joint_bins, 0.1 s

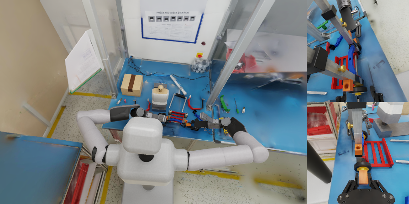R joints -42 103 -1 -92 66 -31 57, 324 -274 29, 12 85 -52, 99 -15 -2, 22. L joints -69 40 93 -113 -31 26 -22, 346 -96 31, 15 -73 -67, -91 17 -39, 61. Camera -199 -34 1173, 52 3 -85, 7 -100 1

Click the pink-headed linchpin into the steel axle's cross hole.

128 128 128 128 128 128 128 0 127 131 128 126 128 127 127 225
